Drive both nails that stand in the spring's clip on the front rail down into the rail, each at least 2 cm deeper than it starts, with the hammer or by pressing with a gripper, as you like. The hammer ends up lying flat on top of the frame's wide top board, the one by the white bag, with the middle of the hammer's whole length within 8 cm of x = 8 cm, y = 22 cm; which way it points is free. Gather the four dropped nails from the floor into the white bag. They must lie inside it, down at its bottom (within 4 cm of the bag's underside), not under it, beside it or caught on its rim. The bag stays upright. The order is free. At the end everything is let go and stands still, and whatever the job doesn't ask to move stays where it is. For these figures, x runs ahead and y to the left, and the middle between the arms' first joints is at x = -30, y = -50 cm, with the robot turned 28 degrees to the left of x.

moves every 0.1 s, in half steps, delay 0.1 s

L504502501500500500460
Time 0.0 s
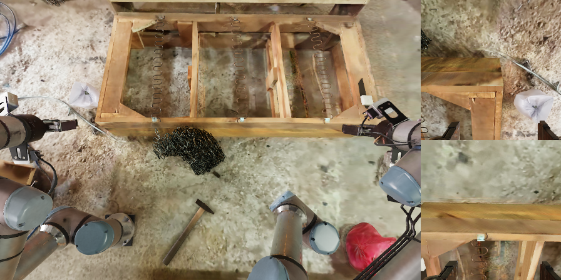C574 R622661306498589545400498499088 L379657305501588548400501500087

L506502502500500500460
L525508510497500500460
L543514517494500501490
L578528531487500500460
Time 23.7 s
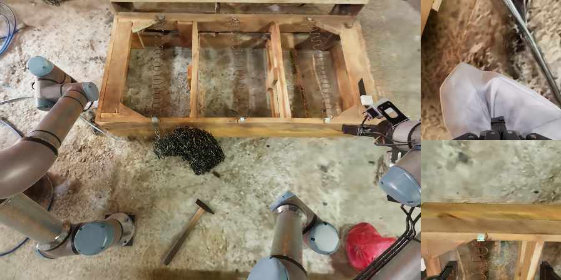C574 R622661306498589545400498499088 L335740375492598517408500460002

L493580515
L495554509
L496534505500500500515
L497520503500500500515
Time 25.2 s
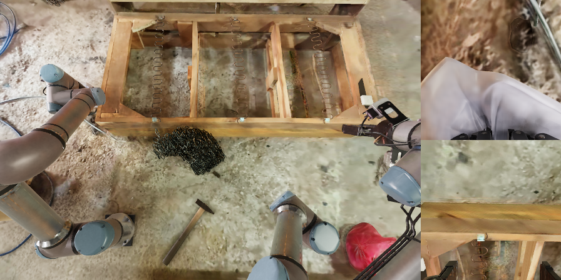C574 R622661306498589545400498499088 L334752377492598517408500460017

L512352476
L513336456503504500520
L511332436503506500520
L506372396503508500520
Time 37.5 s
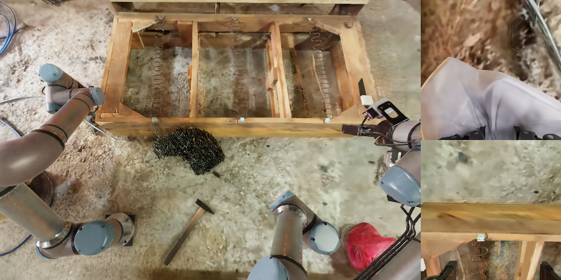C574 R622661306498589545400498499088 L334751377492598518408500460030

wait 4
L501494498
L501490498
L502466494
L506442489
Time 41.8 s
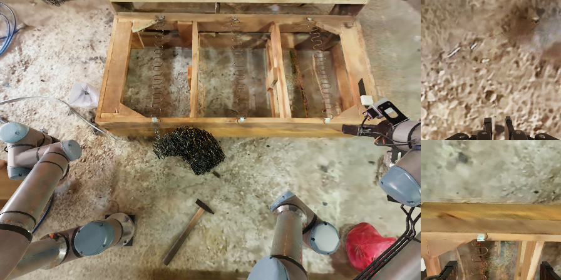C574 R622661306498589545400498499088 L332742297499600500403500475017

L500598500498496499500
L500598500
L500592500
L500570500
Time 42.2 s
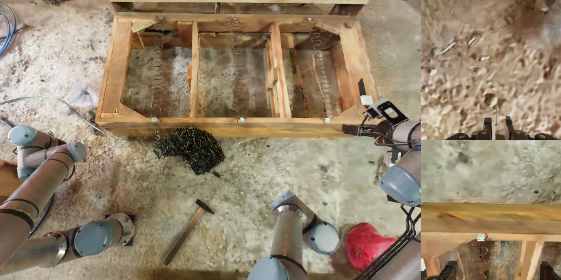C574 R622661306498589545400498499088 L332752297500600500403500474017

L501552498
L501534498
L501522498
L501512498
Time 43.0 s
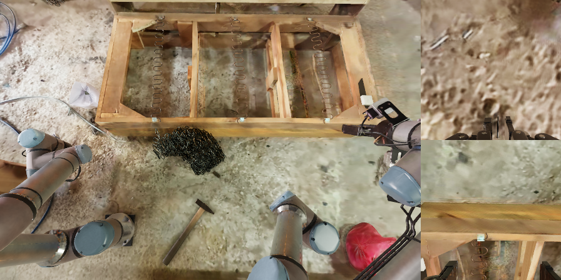C574 R622661306498589545400498499088 L332760297500600500404500474017

hold
L500500500500500500495
L501500498
hold
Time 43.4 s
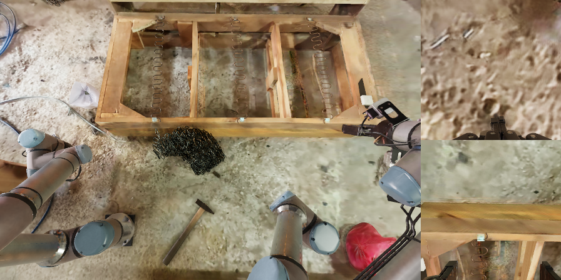C574 R622661306498589545400498499088 L332760297500600500404500473002

L501496498
L501492498
L500474500
L500454500
L503438528503500500498
L504428555504498501498
L506424599509496502498
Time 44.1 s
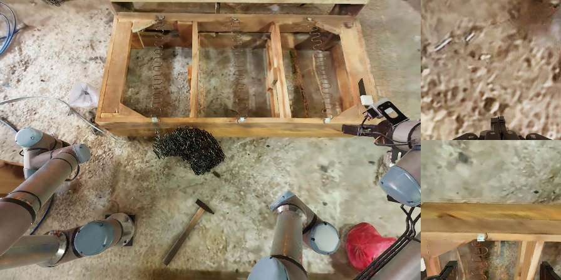C574 R622661306498589545400498499088 L332756298500600500404500473002

L508420634510494503498
L510416667512492505498
L512414689513490506498
L512412702516490506498
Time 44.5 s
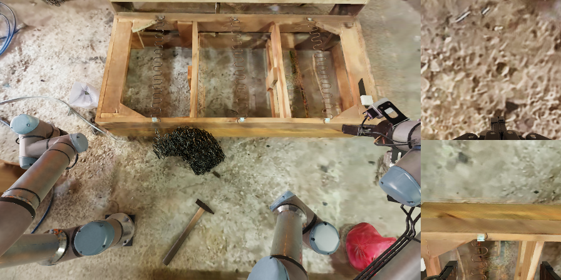C574 R622661306498589545400498499088 L333747312499600503405500470002

L513410710516488506498
L514408715516488506498
L514408715516488506498
L515410707516488506498
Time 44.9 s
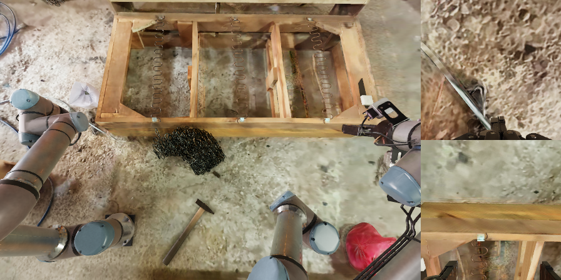C574 R622661306498589545400498499088 L334737337496599510406500466002

L515414702513490506498
L513426672512492505498
L511438647507494504498
L508454603506496502498
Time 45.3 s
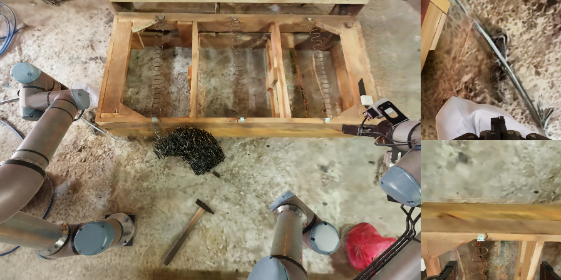C574 R622661306498589545400498499088 L335727361493599515408500461002

L505468569
L502480541
L502488523
L501492511
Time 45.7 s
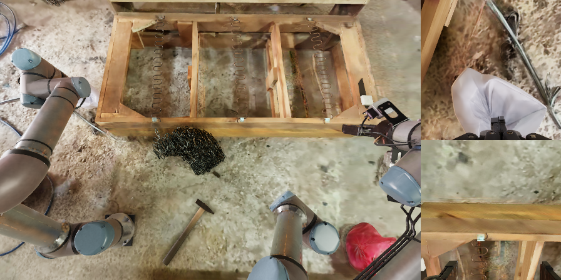C574 R622661306498589545400498499088 L336723371493598517408500460002

L502496507
L502496504
hold
hold
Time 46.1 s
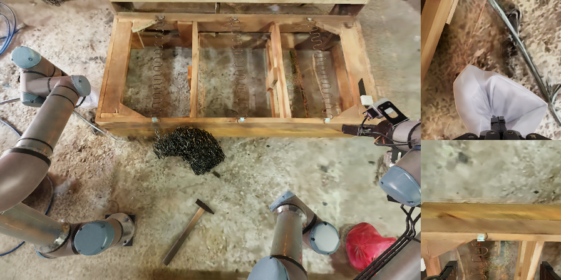C574 R622661306498589545400498499088 L336722372492598517408500460002

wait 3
L498504499
L498508499
L497528503
L496550507
L493588512
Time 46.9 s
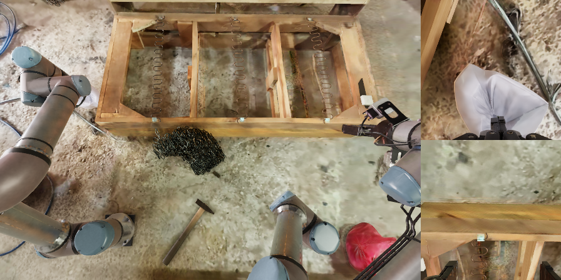C574 R622661306498589545400498499088 L336723372492598517408500460002

L490620518
L488638521
L488648524
L489632519
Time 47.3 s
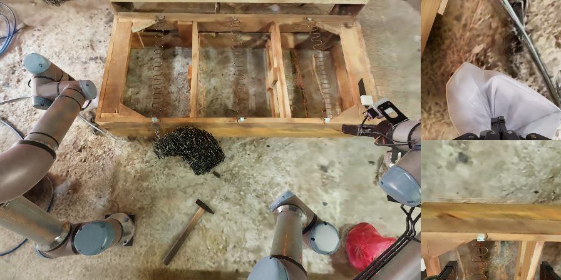C574 R622661306498589545400498499088 L335735375492598517408500460002

L490614518
L493582512
L495558506
L496536502500498500515
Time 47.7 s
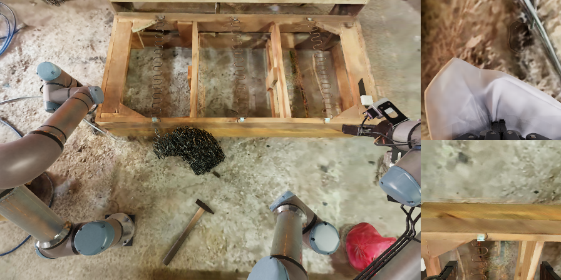C574 R622661306498589545400498499088 L334749377492598517408500460002

L497522500500498500515
L498514499500498500515
L498508499500500500515
L498506499500500500505
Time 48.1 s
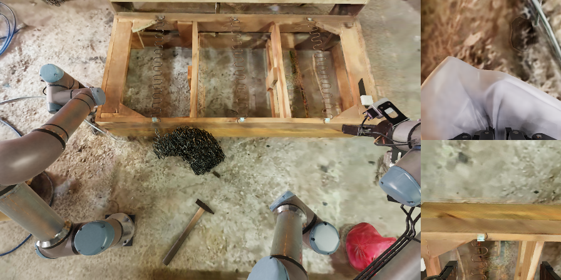C574 R622661306498589545400498499088 L334752377492598517408500460014

L498504499
L498504499
hold
hold
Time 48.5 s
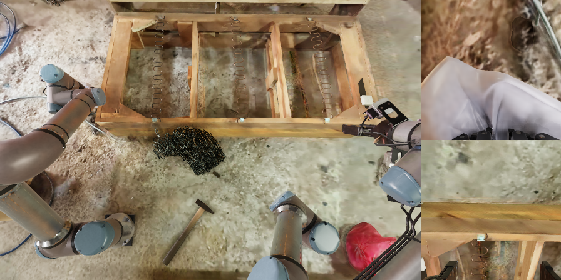C574 R622661306498589545400498499088 L334752377492598517408500460017

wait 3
L501494498
L501490498
L502462494
L506436489
L510390482500502500500
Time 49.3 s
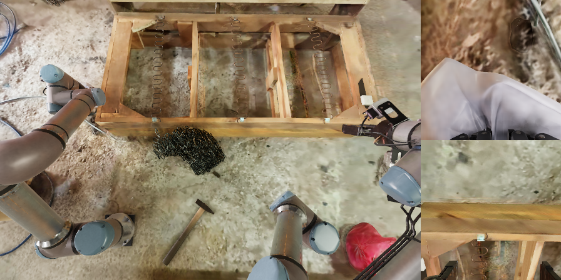C574 R622661306498589545400498499088 L334752377492598517408500460017

L512352476499504502500
L506342458494526508500
L497342441487548515500
L474382409481574523500
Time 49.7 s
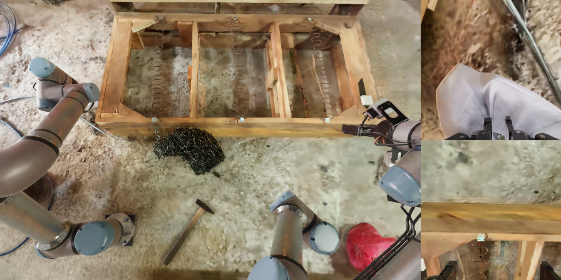C574 R622661306498589545400498499088 L335737374492598516407498463017

L455422382474594528500
L432468353469612534500
L417502330464626537500
L409520321461636541500
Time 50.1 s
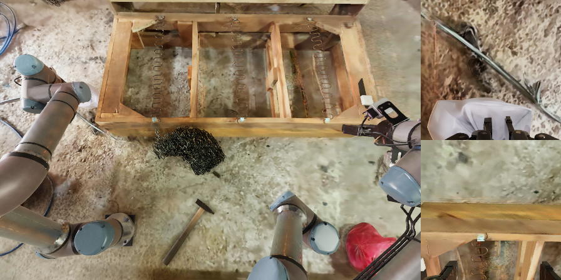C574 R622661306498589545400498499088 L330727361486598511401486499017

L406530318459642544500
L406534318459644544500
L405536320457646545500
L405538320457646545500
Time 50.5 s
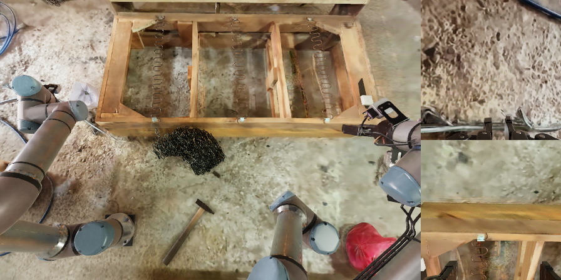C574 R622661306498589545400498499088 L319730339473596506422474556017

L404538319459646546500
L401540312459646546500
L398542304459648546500
L396544299460640545500
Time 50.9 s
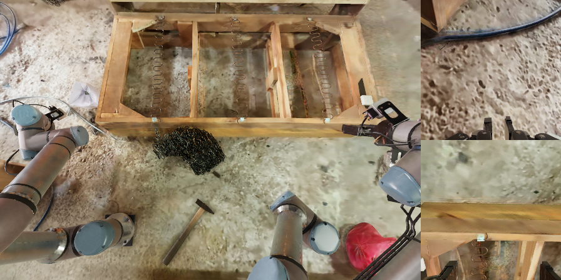C574 R622661306498589545400498499088 L308735319461592511472477593017

L396544294461634543500
L403540310467614537500
L414536328473596532500
L435526365480570525500
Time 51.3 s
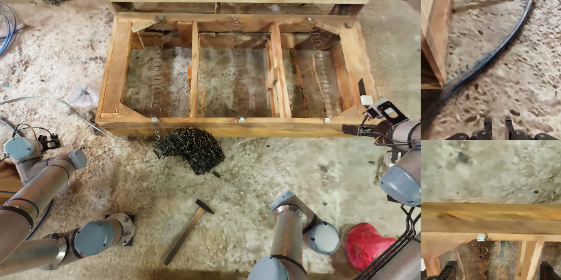C574 R622661306498589545400498499088 L297740298455587519522490597017

L456518406486546517500
L476510444492526509500
L487504471496514505500
L494502485499506502500
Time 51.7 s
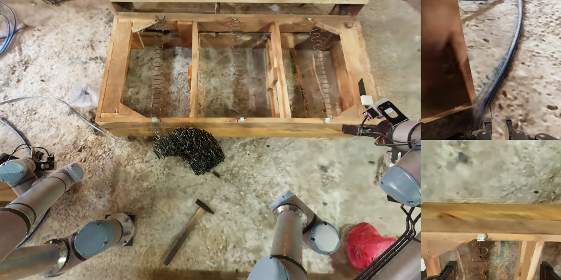C574 R622661306498589545400498499088 L290743285453585524545499589017

L497500495
hold
hold
hold
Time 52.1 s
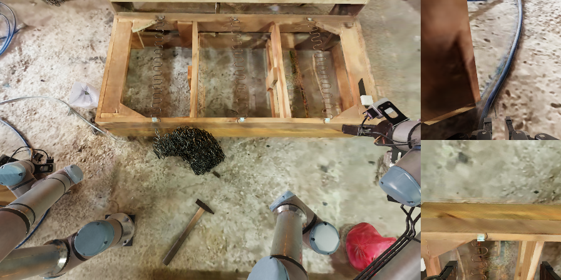C574 R622661306498589545400498499088 L290743283453585525547500588017

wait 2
L497504503
L498508506500502500500
L487528518500512500500
L479548529500520500500
L469568537500524500500
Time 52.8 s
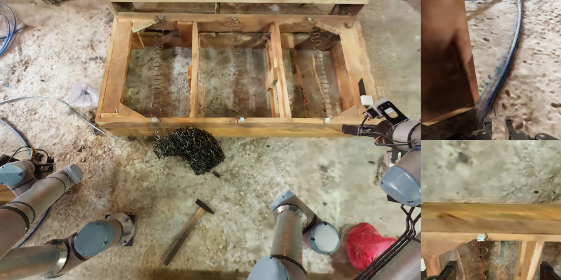C574 R622661306498589545400498499088 L289745284454585525548500588017

L463582542500522500500
L465576536500516500500
L470564530502510501500
L478546521502506501500
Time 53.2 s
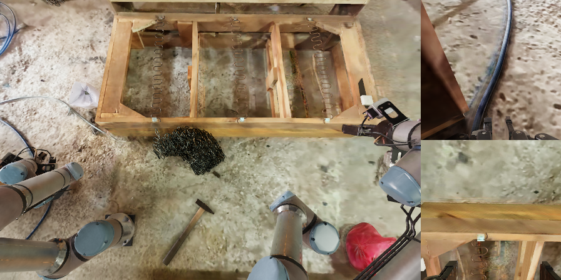C574 R622661306498589545400498499088 L286753289456585529556500583017

L484532513
L490520510
L493512505
L497508503
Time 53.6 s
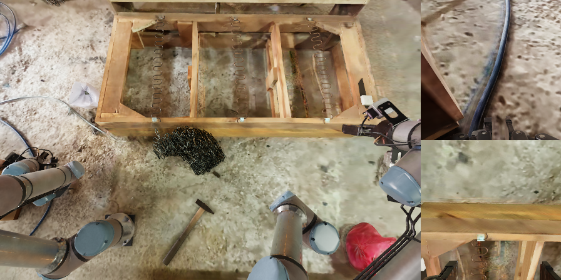C574 R622661306498589545400498499088 L283758291457585530557500582017

hold
L506502499
L511500496
L524500494
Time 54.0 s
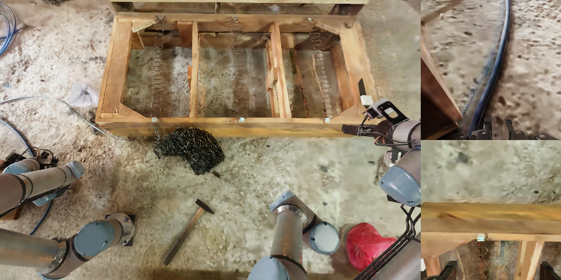C574 R622661306498589545400498499088 L283759291457585531557500582017

L533500491
L541500488
L547500487
L551498485
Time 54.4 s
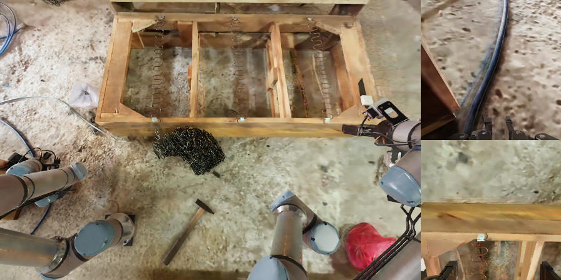C574 R622661306498589545400498499088 L287759290457585531557500582017

L551498485
L539482488498498499500
L527466489497494497500
L518454484493478486500
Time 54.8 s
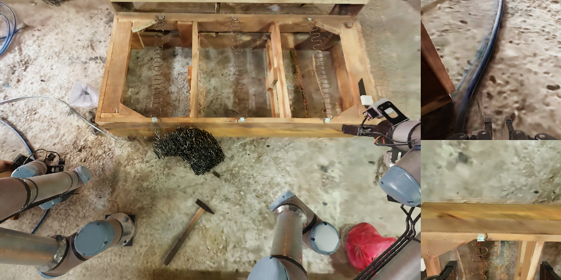C574 R622661306498589545400498499088 L292758289457585530557500582017

L512446479486462476500
L509444476486454470500
L508444475483448468500
L505454478486458473500
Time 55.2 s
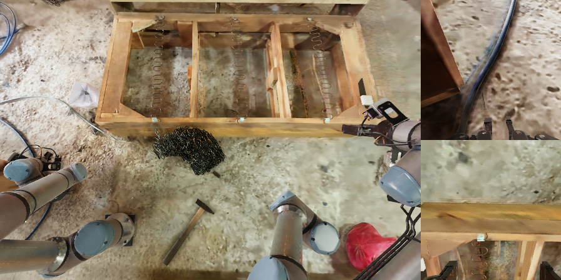C574 R622661306498589545400498499088 L294753287461589521546499589017

L504462483490468481500
L502474488495480488500
L501484493497488495500
L501490496498494496500
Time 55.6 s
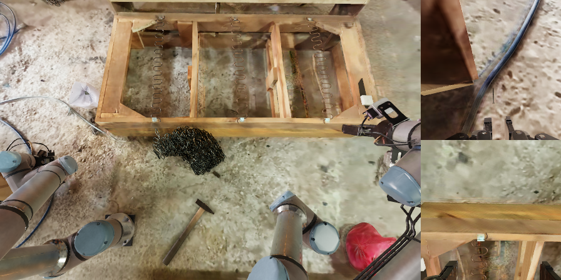C574 R622661306498589545400498499088 L294748284467594511533500594017

L501494498
L500496500
hold
hold
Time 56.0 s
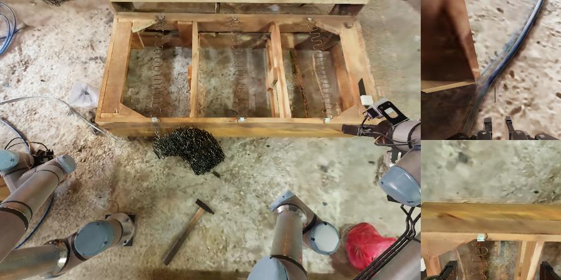C574 R622661306498589545400498499088 L295748284468594510531500595017

hold
hold
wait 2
L497502500500502503493
L494504501502506504493
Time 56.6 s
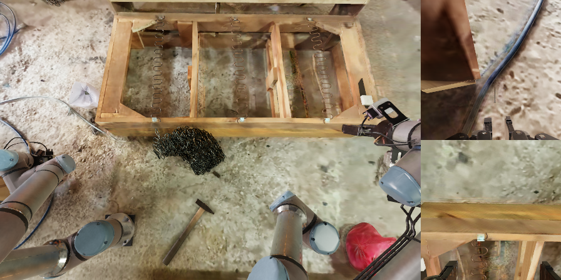C574 R622661306498589545400498499088 L295747284468594510531500595017

L486512501507520511493
L477522502509534518490
L468532504512552526500
L462538508517566532500
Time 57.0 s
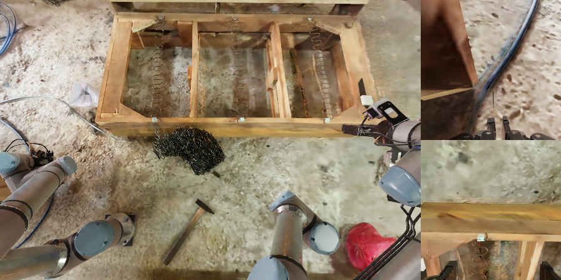C574 R622661306498589545400498499088 L293748285465592515537499593010

L460548511514558530500
L457556514511546525500
L466552513507530516500
L473546511505518509500
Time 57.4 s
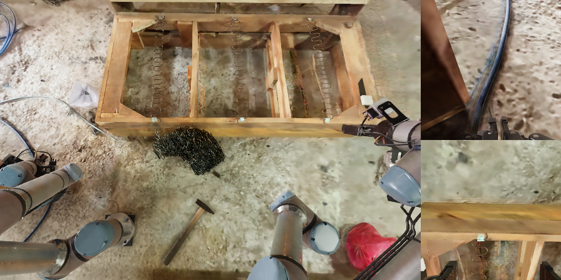C574 R622661306498589545400498499088 L288753286460586530558499581007

L482536509502508504500
L486526507
L491518505
L495512503
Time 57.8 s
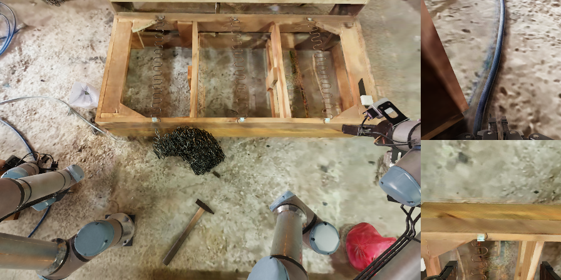C574 R622661306498589545400498499088 L285758288459585533563500578007

L497508503
L499506502
L500504500500500500493
L500504500500502500493
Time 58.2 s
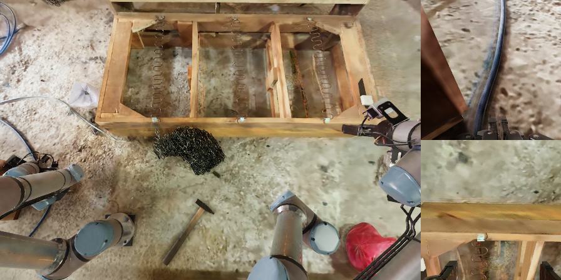C574 R622661306498589545400498499088 L285759288459585533563500578007

L500502500500500500493
hold
hold
hold
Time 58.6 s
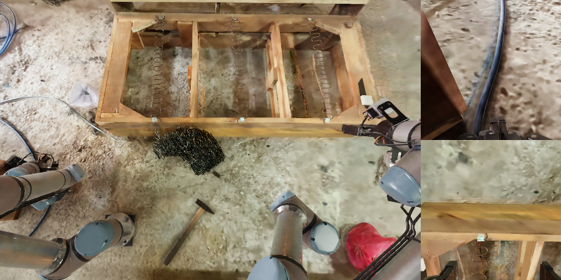C574 R622661306498589545400498499088 L285759288459585533563500578003

L503498497
L504494495
L515476494
L526458493
L539448506
L549444520
L543456523
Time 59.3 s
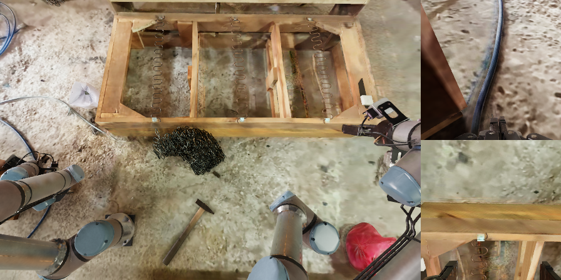C574 R622661306498589545400498499088 L287755288459585533563500578003

L535466521
L523478514
L514486509
L507492504
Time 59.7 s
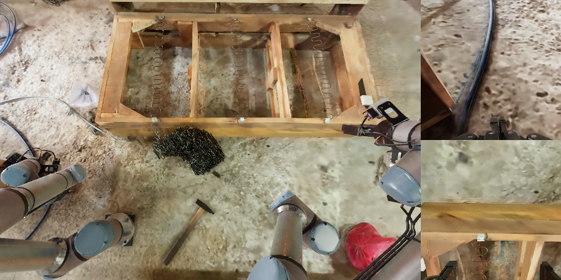C574 R622661306498589545400498499088 L292751290459585533563500578003

L504496501
hold
hold
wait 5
L502498504
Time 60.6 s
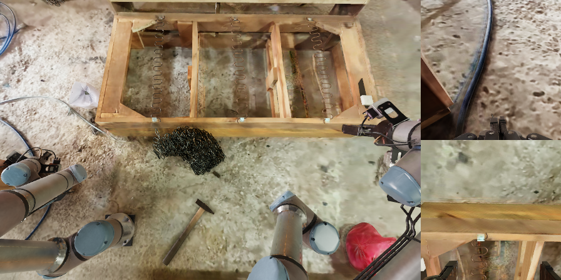C574 R622661306498589545400498499088 L292750291459585533563500578003

L502496507501498498497
L514490527504486495497
L523482548506476492497
L542470581513448485497
L559458611519426477497
L570450631524400468497
